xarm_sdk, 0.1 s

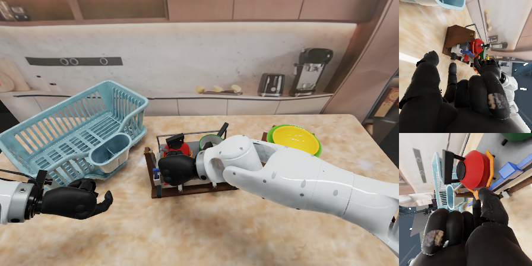R 472 66 158, 57 6 -82, 8 -100 -1, 11, tips 2 -140 180, -3 -158 180, -10 -140 106, 3 -137 95, 18 -130 87. L 373 264 178, 58 0 -82, 1 -100 0, 34, tips -9 132 183, -6 177 181, -15 141 92, 4 140 85, 17 139 82. Camera 92 -13 692, 70 2 -71, 2 -100 -1
right.set_servo_cartesian([471.6, 66.0, 158.3, -179.1, -35.2, 4.3])
right.set_gripper_position(102)
right.move_thumb(2.2, -140.3, 180.4)
right.move_index(-3.0, -157.7, 180.2)
right.move_middle(-9.6, -140.3, 105.7)
right.move_ring(3.1, -137.3, 94.9)
right.move_little(18.3, -130.3, 87.4)
left.set_servo_cartesian([373.3, 263.9, 177.7, 179.8, -35.3, 0.6])
left.set_gripper_position(308)
left.move_thumb(-9.0, 132.4, 182.9)
left.move_index(-5.7, 177.0, 180.6)
left.move_middle(-14.6, 140.8, 92.0)
left.move_ring(3.7, 140.2, 85.1)
left.move_little(17.1, 139.1, 81.5)

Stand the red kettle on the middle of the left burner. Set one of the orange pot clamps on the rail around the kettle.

right.set_servo_cartesian([471.4, 67.0, 158.4, -179.2, -35.8, 4.4])
right.set_gripper_position(202)
right.move_thumb(1.5, -140.4, 180.5)
right.move_index(-3.1, -157.9, 180.3)
left.set_servo_cartesian([373.5, 263.7, 177.8, 179.8, -35.3, 0.6])
left.set_gripper_position(341)
left.move_thumb(-8.7, 132.5, 182.8)
left.move_index(-5.6, 176.8, 180.5)
